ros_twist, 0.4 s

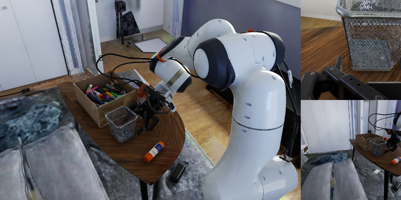R 476 75 28, -8 89 -44, 100 9 0, 88. Camera -141 433 739, 63 -47 -62, -59 -80 1

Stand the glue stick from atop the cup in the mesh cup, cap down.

twist: {linear: {x: -0.083, y: -0.084, z: 0.017}, angular: {x: 0.06, y: 0.01, z: 0.12}}
gripper: {position: 0.088}
